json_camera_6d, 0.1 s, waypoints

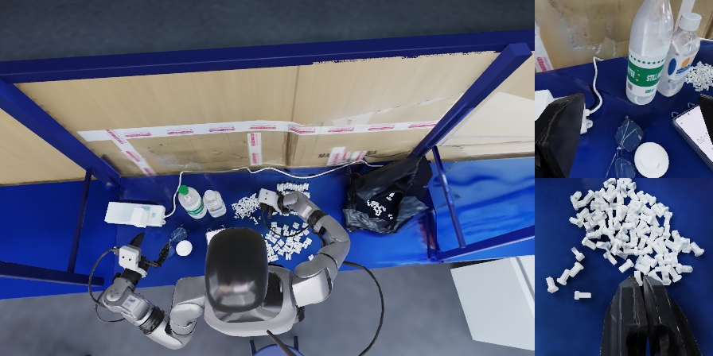R -24 105 1063, -72 17 68, 17 -90 41, 4. L -331 182 844, 30 -72 63, 95 26 -16, 80. Camera 1026, 0 -40 -91
{"right": {"position": [-0.024, 0.105, 1.063], "rotation": [-0.675, -0.411, -0.613, 0.174, -0.896, 0.409], "gripper": 0.004}, "left": {"position": [-0.331, 0.182, 0.844], "rotation": [0.046, -0.647, -0.761, 0.952, 0.260, -0.163], "gripper": 0.080}}

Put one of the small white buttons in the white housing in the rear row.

{"right": {"position": [-0.022, 0.104, 1.057], "rotation": [-0.681, -0.411, -0.605, 0.169, -0.893, 0.416], "gripper": 0.000}, "left": {"position": [-0.331, 0.182, 0.844], "rotation": [0.047, -0.647, -0.761, 0.952, 0.260, -0.163], "gripper": 0.080}}
